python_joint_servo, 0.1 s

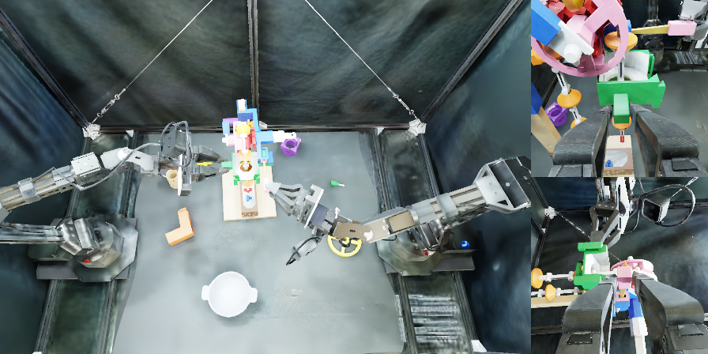R joints 13 -18 36 -111 44 30, 39 -33 365, 45 89 2, 2 -3 100, 13. L joints 29 -26 37 105 -25 -99, 119 75 324, 6 -96 -26, -100 -6 0, 15. Camera -251 -6 1043, 43 -2 -90, -2 -100 2
right.servo_j([0.224, -0.318, 0.620, -1.942, 0.768, 0.515])
right.gripper.move(0.013)
left.servo_j([0.506, -0.449, 0.637, 1.837, -0.439, -1.729])
left.gripper.move(0.015)

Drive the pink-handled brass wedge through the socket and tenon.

right.servo_j([0.210, -0.321, 0.626, -1.956, 0.753, 0.523])
right.gripper.move(0.000)
left.gripper.move(0.000)
